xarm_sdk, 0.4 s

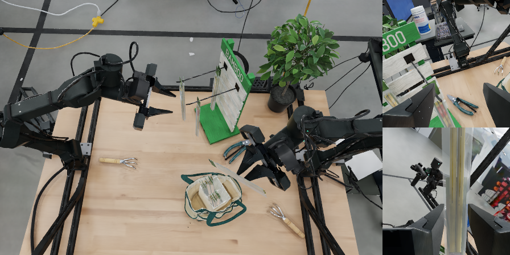R -131 -125 406, -63 77 -7, 61 55 57, 21. L 79 70 383, -8 -96 -28, -96 15 -23, 44. Camera -292 1 1032, 42 1 -91, 3 -100 0
right.set_servo_cartesian([-131.2, -124.8, 405.6, 97.2, -54.6, -146.5])
right.set_gripper_position(225)
left.set_servo_cartesian([79.1, 69.8, 382.8, -140.5, -68.4, -136.6])
left.set_gripper_position(473)

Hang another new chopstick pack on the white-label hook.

right.set_servo_cartesian([-161.7, -123.2, 424.3, 83.5, -24.7, -122.3])
right.set_gripper_position(102)
left.set_servo_cartesian([-17.8, 51.0, 435.5, -101.9, -55.7, -202.8])
left.set_gripper_position(486)
